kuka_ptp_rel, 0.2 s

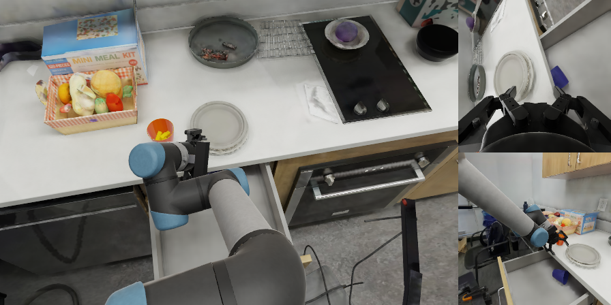R joints -192 -69 114 -162 -118 111, 607 -107 40, 29 -54 -79, -68 47 -57, 85. Camera 129 55 891, 45 -24 -86, -47 -88 0

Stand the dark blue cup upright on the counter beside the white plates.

PTP_REL {A1 0.06, A2 -0.66, A3 3.71, A4 -3.75, A5 0.51, A6 -10.89}
GRIP(85.0)
